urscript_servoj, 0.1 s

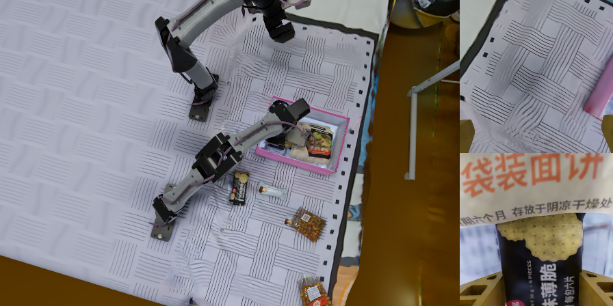R joints 51 139 117 -62 7 53, 324 144 21, 16 0 -99, -4 -100 0, 50. L joints 44 76 99 -82 7 11, 218 407 321, 44 26 -86, 51 -86 0, 94. Camera 215 -168 1097, -5 19 -98, 96 27 0
servoj([0.8972, 2.4329, 2.0499, -1.0879, 0.1279, 0.9315]) # right
rq_move(120) # right
servoj([0.7602, 1.3326, 1.7243, -1.4353, 0.1180, 0.1846]) # left
rq_move(0) # left

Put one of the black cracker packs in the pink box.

servoj([0.8972, 2.4329, 2.0499, -1.0879, 0.1292, 0.9315]) # right
rq_move(90) # right
